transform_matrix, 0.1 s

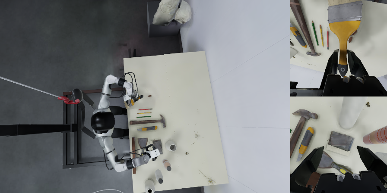R 344 -251 118, 53 18 -83, 31 -95 0, 82. L 249 175 116, 20 -14 -97, -10 98 -16, 21. Camera 283 -45 1360, 3 18 -98, 99 -11 1
right matrix: 0.787 0.311 0.533 0.344 0.256 -0.950 0.176 -0.251 0.561 -0.002 -0.828 0.118; gripper: 0.082
left matrix: -0.975 -0.100 0.199 0.249 -0.129 0.982 -0.138 0.175 -0.182 -0.160 -0.970 0.116; gripper: 0.021

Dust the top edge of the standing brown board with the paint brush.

right matrix: 0.787 0.311 0.532 0.344 0.257 -0.950 0.175 -0.252 0.561 -0.001 -0.828 0.118
left matrix: -0.961 -0.100 0.259 0.253 -0.136 0.983 -0.123 0.176 -0.242 -0.153 -0.958 0.099; gripper: 0.000
